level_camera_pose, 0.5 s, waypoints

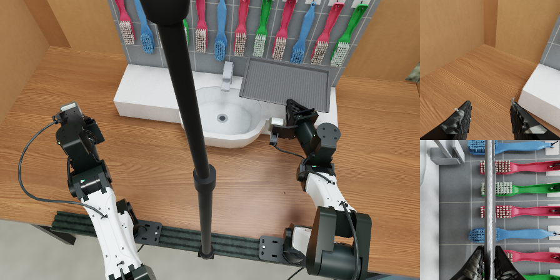R 232 720 552, -29 0 96, 2 -100 1, 7. L -371 696 478, -44 26 86, 89 0 45, 40. Camera 981, 0 86 51, 100 0 0
R558680388471500596502400501007 L407674370456526586589500545040

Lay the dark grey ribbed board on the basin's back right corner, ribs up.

R570698385465509593502401510000
